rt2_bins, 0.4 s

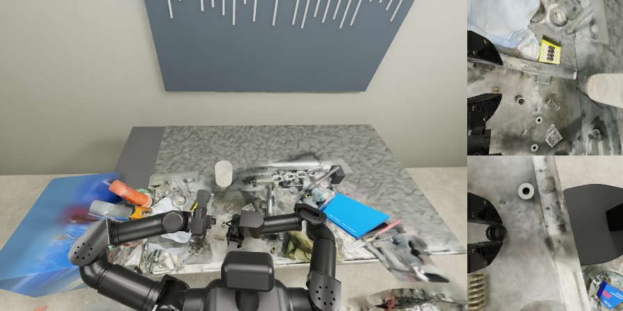R 319 19 28, 0 -1 -100, 18 98 -1, 23. L 363 159 230, 45 -6 -89, -9 -100 2, 40. Camera -96 62 1199, 67 -3 -74, -1 -100 3

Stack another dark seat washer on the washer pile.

0 129 128 127 128 127 128 223 128 128 128 128 128 128 156
